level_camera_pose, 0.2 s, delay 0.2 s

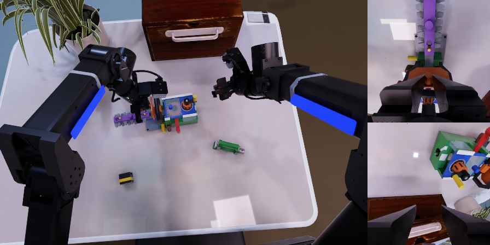R 107 566 299, -47 78 41, -86 -30 -42, 40. L -136 624 258, 28 96 -1, -17 6 98, 14. Camera 759, -2 95 30, 100 2 0
R527642325453578541414470458040 L466656315528596499483506598014

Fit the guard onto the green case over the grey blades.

R527642325453578540414470458040 L466656314527596504484500599000
